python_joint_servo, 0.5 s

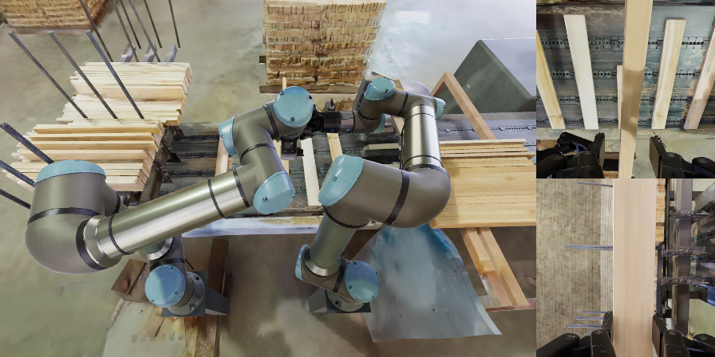R joints 67 -79 89 -9 -21 -270, 489 -100 428, 3 100 0, 0 0 -100, 37. L joints 17 -95 85 -92 -62 -67, 397 -85 451, 50 -1 -87, 3 100 0, 44. Camera -119 -33 1041, 53 1 -85, -2 -100 -2
right.servo_j([1.172, -1.373, 1.553, -0.165, -0.370, -4.716])
right.gripper.move(0.037)
left.servo_j([0.303, -1.652, 1.492, -1.609, -1.084, -1.175])
left.gripper.move(0.044)

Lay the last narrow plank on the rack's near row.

right.gripper.move(0.000)
left.servo_j([0.327, -1.643, 1.537, -1.679, -1.090, -1.142])
left.gripper.move(0.000)
